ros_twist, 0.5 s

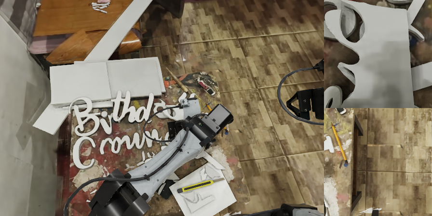R 277 -352 312, 48 1 -88, 0 -100 -1, 98. L 351 -76 80, 54 4 -84, 1 -100 -4, 96. Camera 91 54 800, 43 -7 -90, -17 -99 0

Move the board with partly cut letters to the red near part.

right_twist: {linear: {x: 0.000, y: 0.000, z: 0.000}, angular: {x: 0.00, y: 0.00, z: 0.00}}
right_gripper: {position: 0.098}
left_twist: {linear: {x: 0.000, y: 0.001, z: -0.042}, angular: {x: 0.04, y: 0.03, z: 0.00}}
left_gripper: {position: 0.098}
